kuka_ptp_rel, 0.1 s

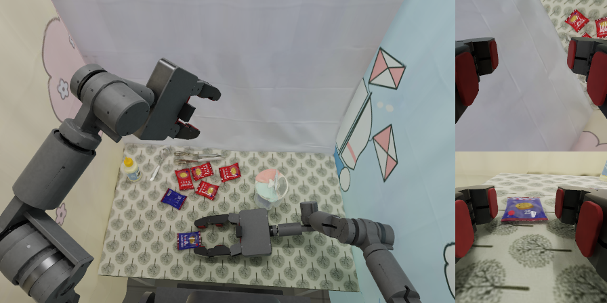R joints -33 94 99 32 -106 -76 25, 321 140 34, -10 98 -18, 99 10 0, 92. L joints -81 106 -122 46 -4 82 85, 574 115 535, 50 -29 -82, -65 50 -57, 106. Camera 37 11 1261, 49 3 -87, 6 -100 0

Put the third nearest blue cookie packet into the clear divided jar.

R: PTP_REL {A1 -0.20, A2 0.04, A3 -0.03, A4 -0.35, A5 -0.03, A6 0.00, A7 0.10}
R: GRIP(89.8)
